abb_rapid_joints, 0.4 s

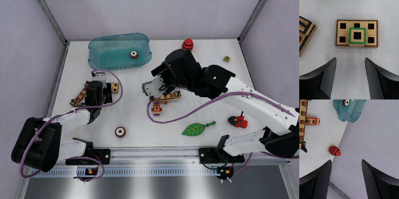R joints 56 76 81 -46 15 -81, 269 -47 314, 62 47 -62, 47 42 78, 52. L joints -17 71 20 17 -15 -8, 314 256 59, 84 2 -54, 1 -100 -3, 51. Camera -165 17 872, 48 0 -88, -1 -100 -1
T_ROB_R: MoveAbsJ [55.6,75.6,81.1,-45.7,14.8,-81.0], vmax, fine, tool0;
T_ROB_R: g_MoveTo 51.5;
T_ROB_L: MoveAbsJ [-16.6,70.9,20.0,16.8,-15.2,-7.5], vmax, fine, tool0;
T_ROB_L: g_MoveTo 51.4;

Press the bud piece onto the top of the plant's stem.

T_ROB_R: MoveAbsJ [46.3,84.2,89.0,-47.7,13.5,-66.5], vmax, fine, tool0;
T_ROB_R: g_MoveTo 51.4;
T_ROB_L: MoveAbsJ [-17.8,69.7,21.6,17.8,-15.0,-8.3], vmax, fine, tool0;
T_ROB_L: g_MoveTo 51.9;
